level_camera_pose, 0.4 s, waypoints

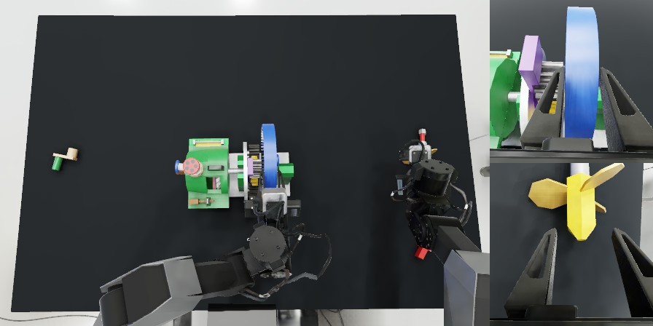R 435 785 86, 47 72 51, 85 -52 -4, 44. L 51 664 64, -1 37 93, 100 -2 1, 26. Camera 853, 0 99 14, 100 0 0
R609696271547572551585448496044 L513666266499537593600498501026

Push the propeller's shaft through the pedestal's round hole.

L513669264500538593600499501000
